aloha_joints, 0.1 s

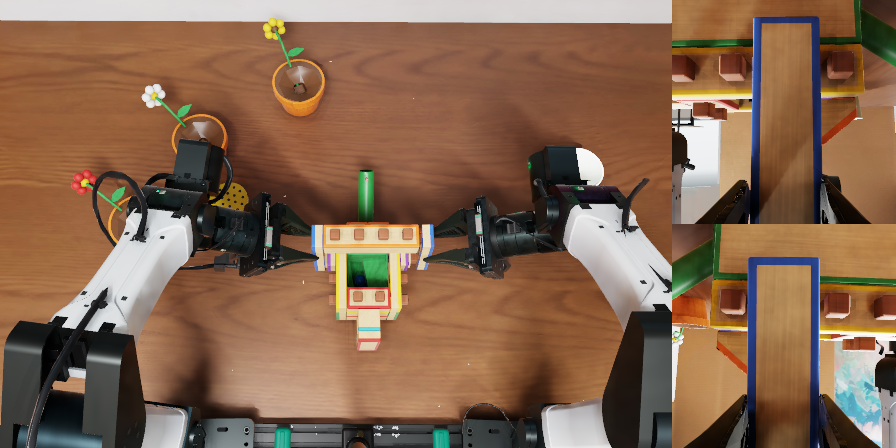R joints 2 92 53 -49 -60 91, 266 -103 142, 1 87 -50, -100 -1 -4, 31. L joints -8 90 53 -41 59 -104, 265 70 151, 0 -86 -51, 100 0 1, 31. Camera 24 31 901, 34 0 -94, 0 -100 0
[-0.143, 1.570, 0.920, -0.716, 1.032, -1.815, 0.34, 0.029, 1.612, 0.934, -0.848, -1.048, 1.583, 0.34]

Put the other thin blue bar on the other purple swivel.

[-0.156, 1.575, 0.912, -0.723, 0.990, -1.840, 0.00, 0.014, 1.646, 0.890, -0.863, -0.994, 1.620, 0.00]
